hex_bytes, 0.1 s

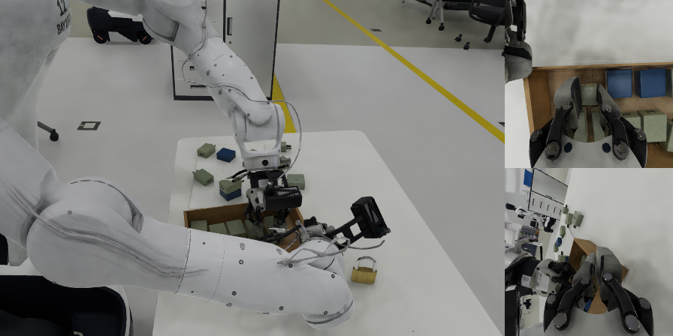R 133 540 589, 18 39 90, 44 79 -43, 0. L 38 576 595, 12 82 -56, -98 0 -20, 26. Camera 612, 0 55 83, 100 0 0

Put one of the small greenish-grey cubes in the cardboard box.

800800800800800800FFF80781F80B800800800E8D
